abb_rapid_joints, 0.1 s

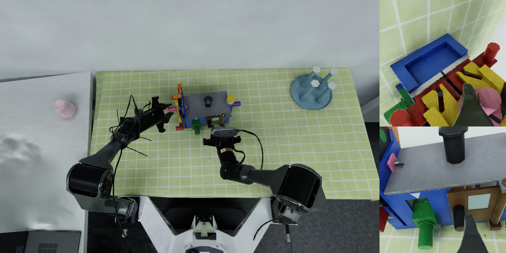R joints 62 99 -35 71 -47 -24, 301 -64 105, 86 15 -50, 9 -99 -14, 33. L joints -12 93 -45 -95 20 -14, 384 137 115, 61 -48 -64, 76 12 63, 31. Camera -4 -1 999, 33 5 -94, 0 -100 -6
T_ROB_R: MoveAbsJ [62.2,98.9,-34.7,70.7,-46.5,-23.7], vmax, fine, tool0;
T_ROB_R: g_MoveTo 32.7;
T_ROB_L: MoveAbsJ [-11.8,93.5,-45.4,-94.7,20.3,-13.6], vmax, fine, tool0;
T_ROB_L: g_MoveTo 31.2;

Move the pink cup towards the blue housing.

T_ROB_R: g_MoveTo 32.1;
T_ROB_L: MoveAbsJ [-11.6,93.7,-45.6,-94.2,22.1,-13.6], vmax, fine, tool0;
T_ROB_L: g_MoveTo 35.1;
